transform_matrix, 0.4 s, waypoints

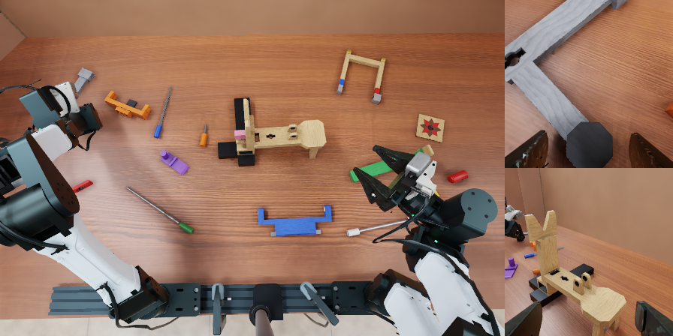R 265 -204 203, 71 71 -3, 71 -71 0, 63. L 467 481 24, 64 18 -75, 31 -95 4, 53. Camera 62 30 787, 31 0 -95, -1 -100 0
right matrix: 0.022 0.708 0.706 0.265 0.021 -0.706 0.708 -0.204 1.000 -0.001 -0.031 0.203; gripper: 0.063
left matrix: 0.706 0.309 0.637 0.467 0.255 -0.951 0.178 0.481 0.661 0.036 -0.750 0.024; gripper: 0.053

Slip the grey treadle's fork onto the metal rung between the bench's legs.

right matrix: 0.023 0.708 0.706 0.265 0.021 -0.706 0.708 -0.204 1.000 -0.001 -0.031 0.203
left matrix: 0.700 0.312 0.643 0.468 0.256 -0.949 0.182 0.482 0.667 0.037 -0.744 0.026; gripper: 0.016
